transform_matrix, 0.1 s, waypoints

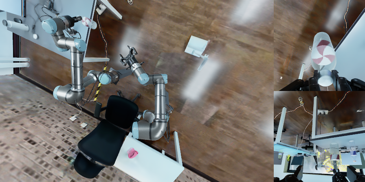R 386 255 1073, 28 88 -38, -95 30 0, 88. L 409 704 1095, 35 26 -90, -60 80 0, 31. Camera 493 -72 1954, -36 7 -93, 49 -83 -25
right matrix: -0.111 -0.955 0.276 0.386 -0.361 0.298 0.884 0.255 -0.926 -0.002 -0.378 1.073; gripper: 0.088
left matrix: -0.725 -0.595 0.346 0.409 -0.538 0.804 0.255 0.704 -0.430 -0.001 -0.903 1.095; gripper: 0.031

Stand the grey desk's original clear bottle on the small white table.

right matrix: -0.113 -0.955 0.275 0.386 -0.363 0.297 0.883 0.255 -0.925 0.000 -0.380 1.073; gripper: 0.087
left matrix: -0.836 -0.387 0.390 0.443 -0.351 0.922 0.163 0.594 -0.422 -0.001 -0.907 1.114; gripper: 0.000
